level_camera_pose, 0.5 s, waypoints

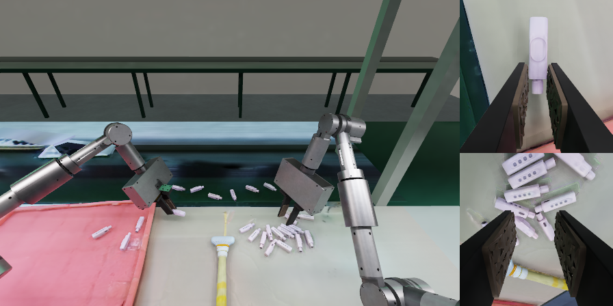R 168 518 436, -23 97 -13, 48 -1 -88, 27. L -198 557 503, 41 91 -10, -26 1 -97, 13. Base. Camera 615, 0 55 83, 100 0 0
R542629359477597487548499412027 L451639376541591490474501403013 B500500500

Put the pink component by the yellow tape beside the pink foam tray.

R542629359478597487548499412028 L449640376539591485463501407010
